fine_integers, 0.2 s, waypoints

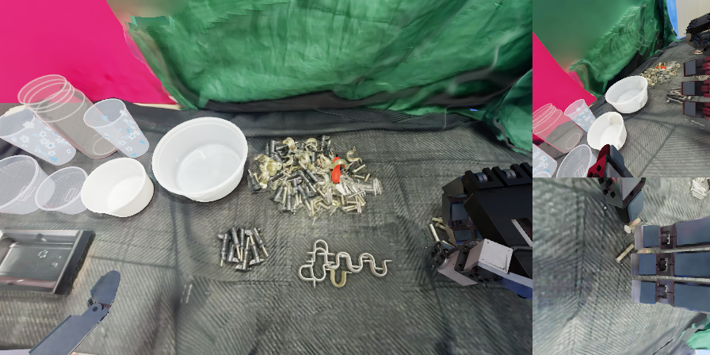R 503 -154 25, -10 -13 -99, -80 60 0, 8, tips -109 -72 126, -89 -86 115, -64 -102 116, -42 -120 110. L 423 442 169, 94 -1 -35, 0 -100 1, 114, tips -111 41 144, -161 175 130, -136 197 130, -110 216 121. Camera 401 138 418, 49 6 -87, 3 -100 -5
50267,-15382,2550,13337,-26720,1086,836,-10904,-7159,12559,-8925,-8587,11539,-6446,-10212,11552,-4176,-11971,10979,42270,44186,16912,25694,113,17847,11400,-11104,4133,14422,-16110,17451,12960,-13583,19662,12959,-10983,21614,12096

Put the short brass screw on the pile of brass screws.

50097,-17111,1353,13302,-26652,1304,775,-10905,-7103,12609,-8937,-8603,11556,-6423,-10173,11486,-4125,-11892,10928,42270,44184,16918,25703,110,17819,11400,-11155,4142,14415,-16047,17383,13001,-13540,19612,12983,-10976,21604,12101
